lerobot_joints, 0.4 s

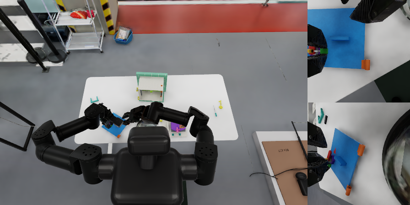R joints -57 -15 76 -97 137 -50 -15, 384 207 89, 7 70 -71, -100 8 -1, 26. L joints -59 72 -84 -121 -21 23 -72, 359 298 50, 2 4 -100, -87 50 1, 11. Camera -122 -30 1256, 49 1 -87, 1 -100 -1
{"right_j1.pos": -57.3, "right_j2.pos": -14.9, "right_j3.pos": 76.2, "right_j4.pos": -96.6, "right_j5.pos": 137.3, "right_j6.pos": -49.7, "right_j7.pos": -15.1, "right_grip.pos": 27, "left_j1.pos": -58.5, "left_j2.pos": 71.5, "left_j3.pos": -83.6, "left_j4.pos": -120.9, "left_j5.pos": -21.1, "left_j6.pos": 22.8, "left_j7.pos": -72.3, "left_grip.pos": 12}

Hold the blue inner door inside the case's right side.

{"right_j1.pos": -57.3, "right_j2.pos": -14.9, "right_j3.pos": 76.2, "right_j4.pos": -96.6, "right_j5.pos": 137.3, "right_j6.pos": -49.7, "right_j7.pos": -15.1, "right_grip.pos": 28, "left_j1.pos": -58.6, "left_j2.pos": 71.6, "left_j3.pos": -83.8, "left_j4.pos": -120.5, "left_j5.pos": -21.1, "left_j6.pos": 22.0, "left_j7.pos": -72.5, "left_grip.pos": 0}
